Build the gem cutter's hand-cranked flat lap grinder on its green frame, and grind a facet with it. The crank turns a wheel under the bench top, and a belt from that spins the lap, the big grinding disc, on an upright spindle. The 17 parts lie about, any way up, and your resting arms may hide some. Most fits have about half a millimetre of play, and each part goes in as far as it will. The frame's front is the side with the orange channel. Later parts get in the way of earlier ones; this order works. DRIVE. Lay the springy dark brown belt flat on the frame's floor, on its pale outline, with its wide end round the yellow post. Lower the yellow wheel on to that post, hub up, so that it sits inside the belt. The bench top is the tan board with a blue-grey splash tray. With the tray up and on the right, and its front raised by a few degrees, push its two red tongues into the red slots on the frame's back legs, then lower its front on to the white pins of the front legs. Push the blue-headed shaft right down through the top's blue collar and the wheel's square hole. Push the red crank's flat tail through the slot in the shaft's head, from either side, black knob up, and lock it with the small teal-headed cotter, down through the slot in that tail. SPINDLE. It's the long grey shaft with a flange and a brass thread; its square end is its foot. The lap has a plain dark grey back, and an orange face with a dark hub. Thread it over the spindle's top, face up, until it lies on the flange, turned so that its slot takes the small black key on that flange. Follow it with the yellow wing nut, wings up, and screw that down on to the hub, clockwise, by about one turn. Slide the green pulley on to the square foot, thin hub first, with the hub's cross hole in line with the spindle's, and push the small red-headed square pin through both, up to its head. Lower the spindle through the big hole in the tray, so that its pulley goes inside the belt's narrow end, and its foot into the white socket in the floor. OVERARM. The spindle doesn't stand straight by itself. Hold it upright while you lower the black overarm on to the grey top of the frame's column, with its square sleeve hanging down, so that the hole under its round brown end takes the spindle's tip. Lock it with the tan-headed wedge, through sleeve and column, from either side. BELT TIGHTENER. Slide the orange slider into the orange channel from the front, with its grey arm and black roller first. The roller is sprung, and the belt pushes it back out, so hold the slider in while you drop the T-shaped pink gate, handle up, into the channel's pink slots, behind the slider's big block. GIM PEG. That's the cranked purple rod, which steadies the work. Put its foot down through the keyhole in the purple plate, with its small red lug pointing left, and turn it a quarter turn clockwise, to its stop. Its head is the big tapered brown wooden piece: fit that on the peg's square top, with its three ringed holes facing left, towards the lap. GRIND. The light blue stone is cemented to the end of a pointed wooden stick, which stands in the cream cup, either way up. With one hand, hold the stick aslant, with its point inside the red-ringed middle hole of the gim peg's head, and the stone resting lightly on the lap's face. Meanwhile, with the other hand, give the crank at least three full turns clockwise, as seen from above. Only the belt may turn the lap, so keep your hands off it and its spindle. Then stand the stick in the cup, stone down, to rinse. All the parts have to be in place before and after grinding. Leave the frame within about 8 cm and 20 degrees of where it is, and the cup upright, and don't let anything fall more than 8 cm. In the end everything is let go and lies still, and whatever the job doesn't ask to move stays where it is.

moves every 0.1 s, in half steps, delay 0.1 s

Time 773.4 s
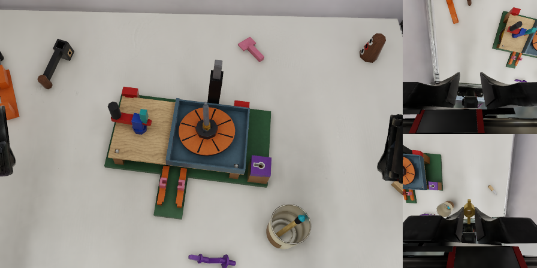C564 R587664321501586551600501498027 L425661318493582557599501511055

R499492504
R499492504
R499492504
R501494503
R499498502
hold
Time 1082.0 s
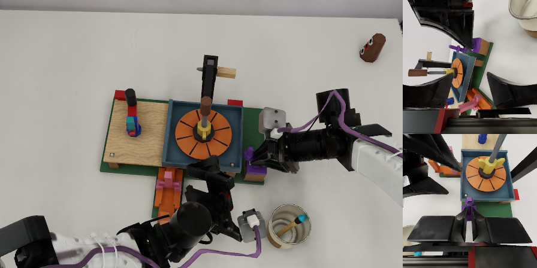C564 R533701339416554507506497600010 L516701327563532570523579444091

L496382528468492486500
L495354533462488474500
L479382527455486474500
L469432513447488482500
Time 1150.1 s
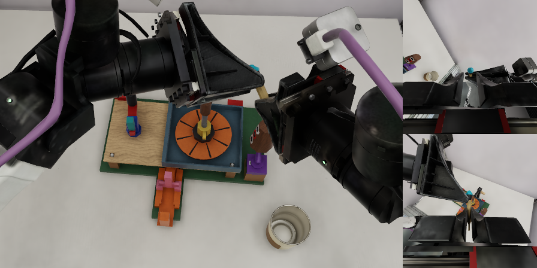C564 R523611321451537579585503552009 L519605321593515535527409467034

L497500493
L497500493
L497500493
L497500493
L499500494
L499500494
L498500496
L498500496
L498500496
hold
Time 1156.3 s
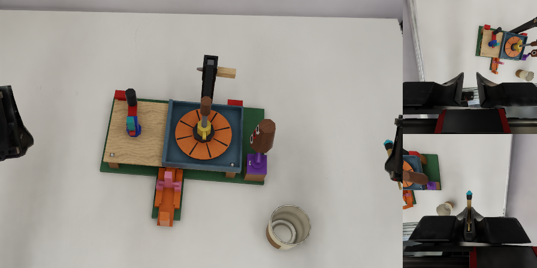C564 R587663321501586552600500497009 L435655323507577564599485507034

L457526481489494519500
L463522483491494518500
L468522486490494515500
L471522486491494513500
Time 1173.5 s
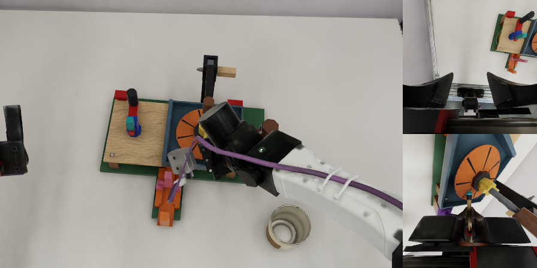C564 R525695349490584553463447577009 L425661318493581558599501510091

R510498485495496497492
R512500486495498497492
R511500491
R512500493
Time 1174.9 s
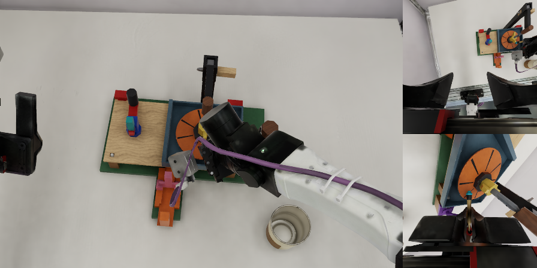C564 R525695348489585551460449576009 L441634314511567574598504481091

R512500493 L541436431524540511500
R512500493 L536436435525540509500
R512500493 L528442440526538508500
R512500493 L525446445526538508500
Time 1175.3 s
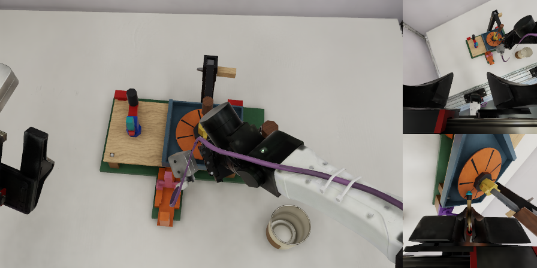C564 R525695348489585551460449576009 L449622304529555579591510460091

R511500495 L521450447529536507500
R511500495 L517448449530536506500
R511500495 L514448454532534502500
R512500493 L509444461533532498500
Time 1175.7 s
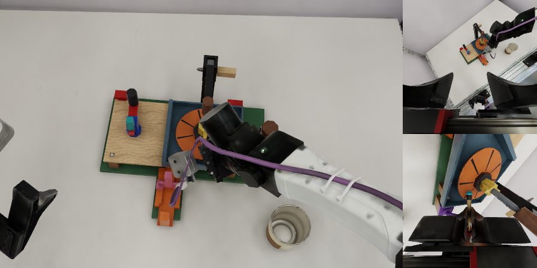C564 R525695348489585551460449576009 L454615295547544577580516442091

R511500495 L508444469534528496500
R511500495 L512440479534526492500
R511500495 L521436487535522487500
R511500495 L524432497537518481500
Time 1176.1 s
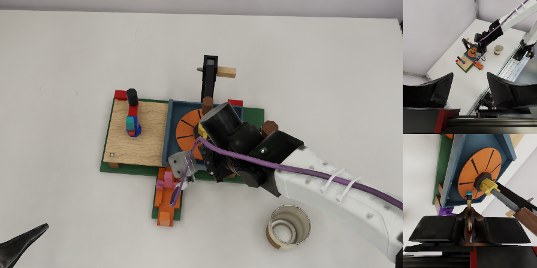C564 R525695348489585551460449576009 L457607287568530567563523426091

R511500495 L545424501537514474500
R511500495 L567422504534512470500
R512500493 L589440507528506476500
R511500495 L605450501523506479500
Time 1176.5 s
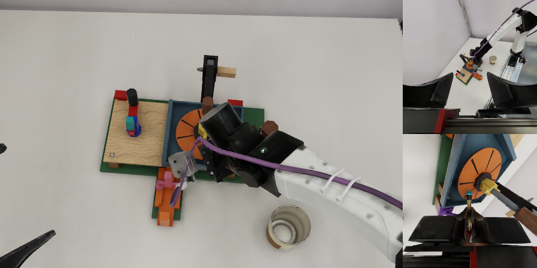C564 R525695348489585551460449576009 L463599286578511562557528423091

R511500495 L620460486519514482500
R512500493 L600468483514514486500
R512500493 L602484484511508488500
R511500495 L601496486508504491500
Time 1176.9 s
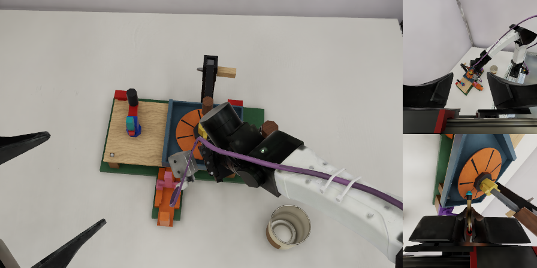C564 R525695348489585551460449576009 L477594286580500561558530424091

R511500495 L608506483508502491500
R511500495 L586504490507500493500
R511500495 L585514492506496494500
R512500493 L583518495504492493500
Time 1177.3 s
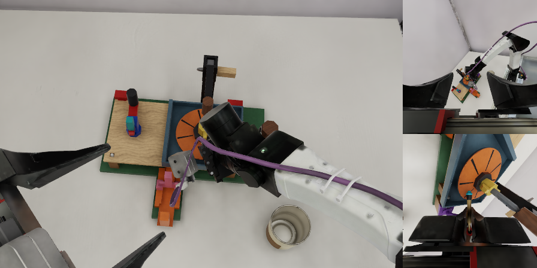C564 R525695348489585551460449576009 L491596284581497559557531424091

R511500495 L592530492503490495500
R511500495 L574524494503492495500
R511500495 L570530496503490495500
R512500493 L570540496505490496500
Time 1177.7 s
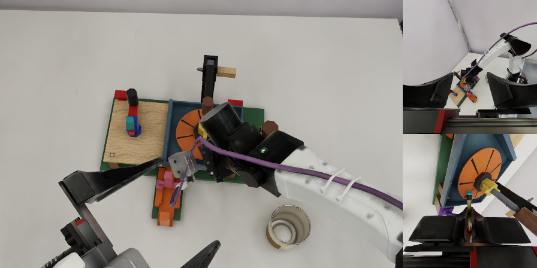C564 R525695348489585551460449576009 L503601283579495561559531426091

R511500495 L573546498503488495500
R511500495 L563540496504490498500
R511500495 L563550499503488499500
R511500495 L558556500503488499500
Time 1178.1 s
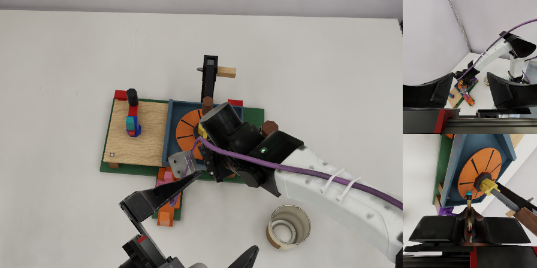C564 R525695348489585551460449576009 L512608282576494565563532429091

R511500495 L563568503501486498500
R512500493 L552558501503488499500
R512500493 L549564506502488501500
R511500495 L543568512503486499500
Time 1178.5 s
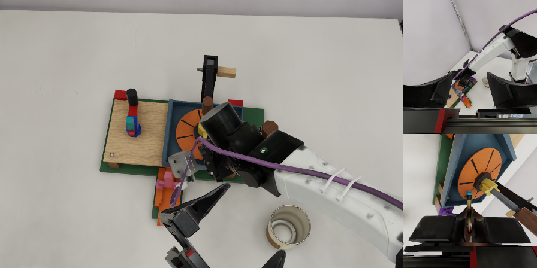C564 R525695348489585551460449576009 L520617283572494569567533433091

R511500495 L545578516503484499500
R511500495 L539570514502486501500
R511500495 L535574516502486504500
R511500495 L526574522502484501500
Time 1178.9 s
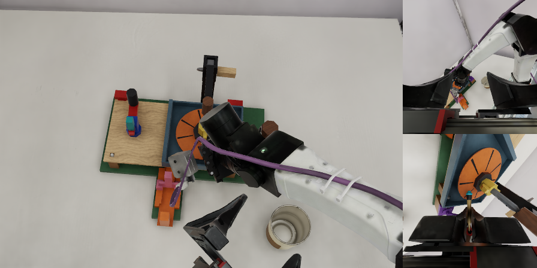C564 R525695348489585551460449576009 L527627283569494572569534436091

R511500495 L524586528502480501500
R512500493 L521578523502484504500
R511500495 L517582526502484504500
R511500495 L509582530502484504500
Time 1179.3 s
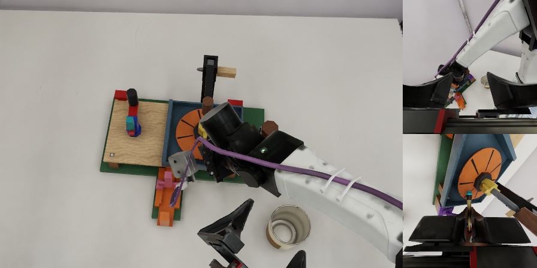C564 R525695348489585551460449576009 L530638286564495577573535441091

R511500495 L506590535502482501500
R511500495 L506578528502484504500
R511500495 L502582530501484506500
R512500496 L495580533502484504500
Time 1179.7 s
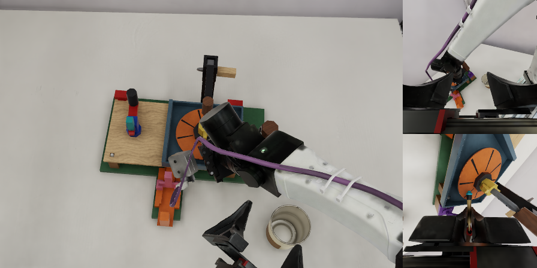C564 R525695348489585551460449576009 L532649289559495581577536447091

R511500495 L489588538501482503500
R511500495 L489584534501484506500
R511500495 L488574528501486506500
R511500495 L486558524501488503500
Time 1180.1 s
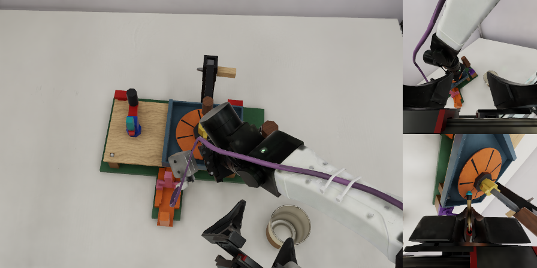C564 R525695348489585551460449576009 L531659294553496585580537452091

R511500495 L482554524501488503500
R512500496 L482552524501488506500
R512500493 L484550521501490506500
R511500495 L486544517500492507500
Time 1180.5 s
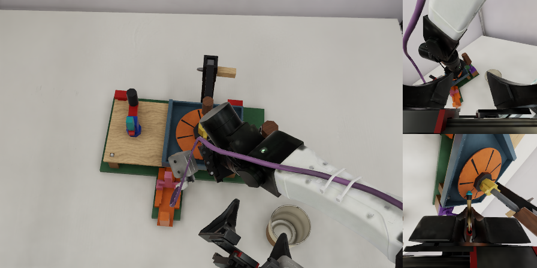C564 R525695348489585551460449576009 L530664296549496587582536455091

R511500495 L487542516500494507500
R511500495 L487540513502494508500
R511500495 L487542513502494508500
R511500495 L487544513502494508500
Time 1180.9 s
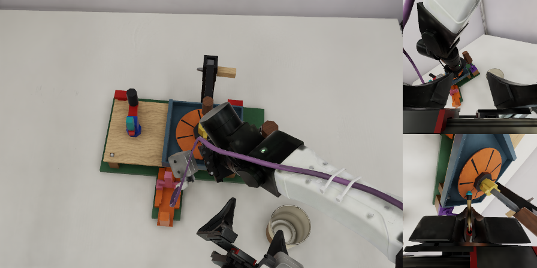C564 R525695348489585551460449576009 L529667297547495588583536457091

R511500495 L488538514502494508500
R511500495 L488530511500494507500
R511500495 L489526509500496507500
R511500495 L490524508502496508500
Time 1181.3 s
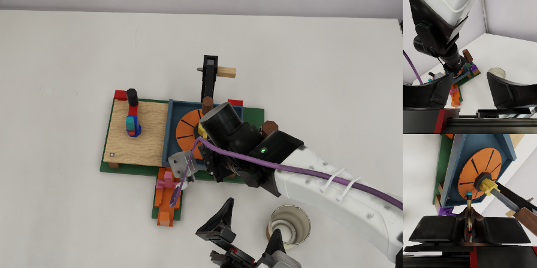C564 R525695348489585551460449576009 L528669298546495589584536459091

R511500495 L491524506502498508500
R511500495 L491524506502498508500
R511500495 L492524504501498510500
R511500495 L495516504500498507500
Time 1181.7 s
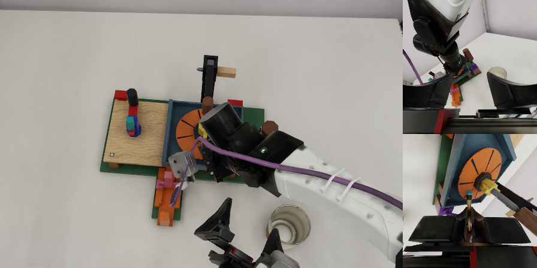C564 R525695348489585551460449576009 L528670299545496589583537459091

R511500495 L499506502
R511500495
R511500495
R511500495
R513496494
R516494494
R518492495498504496492
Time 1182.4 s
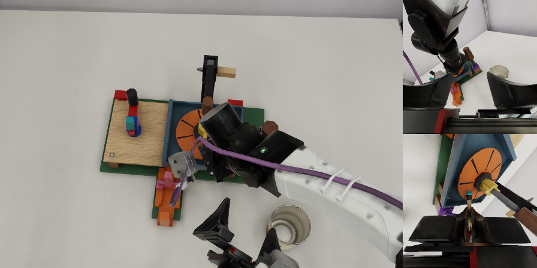C564 R525695348489585551460449576009 L527671299545497589583539460091

R519490493499504494492
R519490496499504494492
R519490496501506496492
R518490498501506496492
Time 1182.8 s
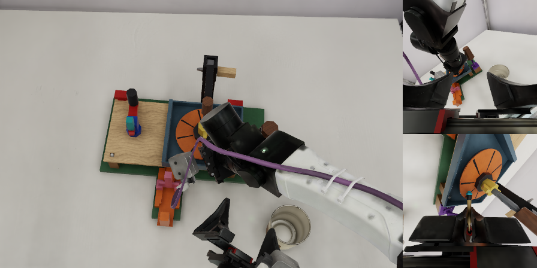C564 R525695347489586550459450576009 L527672299545497589582540460091

R518490498501506496492
R518490498501506496492
R518490498501506496492
R518490498499506497492
R518490498499506497492
R522488500499508497492
R528486502501508498492
R529486500501508498492
R528486502502508497492
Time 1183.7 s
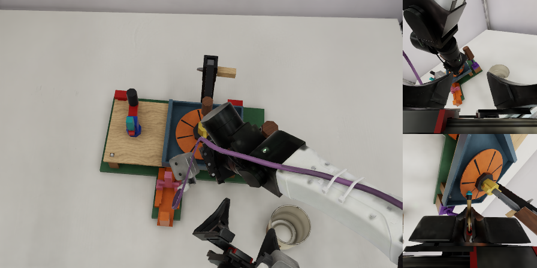C564 R525694347488586549458450576009 L527672299545497589582540460091

R528486502502510497492
R527488503503510495492
R527488503503510495492
R527488503503510495492
R525488502502510497492
R527488503502510497492
R527488503502510497492
R530488506502512497492
R536486507502512497492
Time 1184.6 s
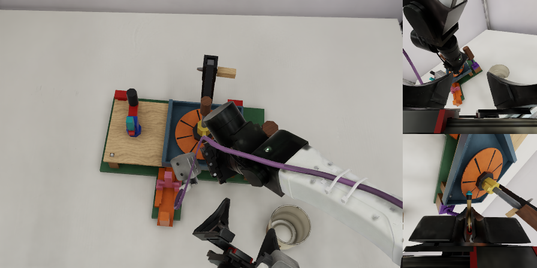C564 R525694347487586549458450576009 L527672299545497589582540460091

R536488507502512497492
R536488507503512495492
R534488506503512495492
R533490505503512495492
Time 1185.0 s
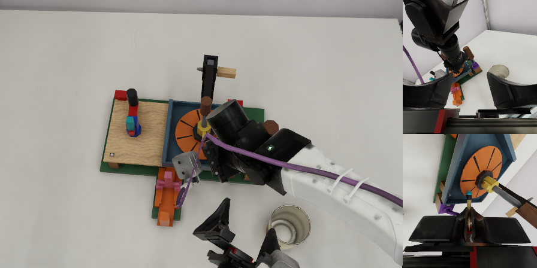C564 R526694347486586549458450576009 L527672299545497589582540460091

R533490505503512495492
R533490505503512495492
R531490504503512495492
R531490504504512493492
R536490507503514495492
R539492509503514495492
R538490508503514495492
R538490508503514495492
R538492508504514493492
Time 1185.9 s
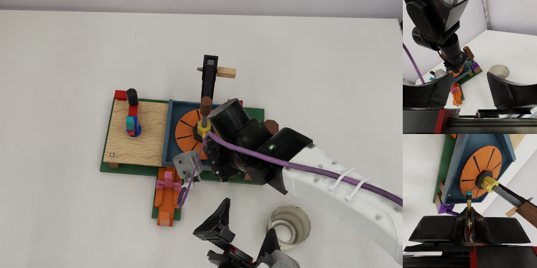C564 R526694347485586548458450576009 L527672299545497589583540460091

R538492508504514493492
R538492508504514493492
R538492508504514493492
R538492508504514493492
R538492508504516493492
R530494506503512495492
R525496502502510497492
R522498500502508497492
R517500499499506497492
R512502496498504499492
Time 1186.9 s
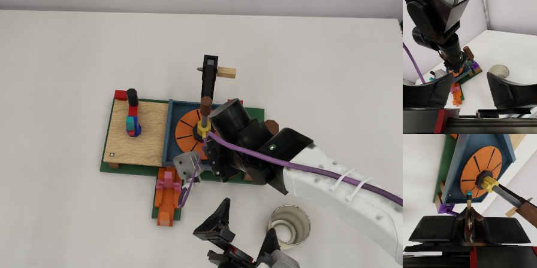C564 R526694347485586548457450576009 L527672299545497589583540460091

R508504496497502501492
R508504496503498499492
R509504497508494498492
R509502497513492499492
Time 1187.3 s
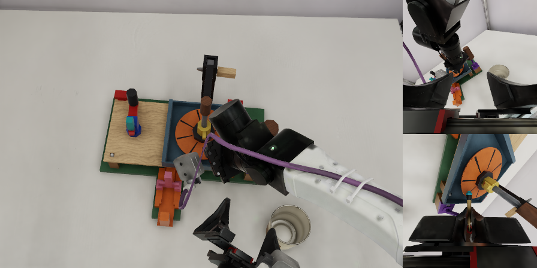C564 R526694347483586549455449574009 L527672299545497589583540460091

R508502498514492497492
R510504499515492496492
R510504499515492496492
R510504499516492494492
